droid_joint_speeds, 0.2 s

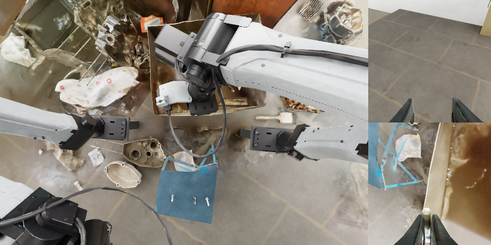R joints 64 103 75 -67 -21 -40, 80 -9 476, -35 10 -93, 92 25 -32, 9. L joints -131 67 51 -14 46 22, -311 139 646, -94 3 -35, 2 100 1, 35. Camera 39 5 933, -1 3 -100, 7 -100 -3

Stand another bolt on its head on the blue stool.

[0.25, -0.18, -0.46, 0.42, -0.40, -0.15, 1.00, 0.00, 0.00, 0.00, 0.00, 0.00, 0.00, 0.64]
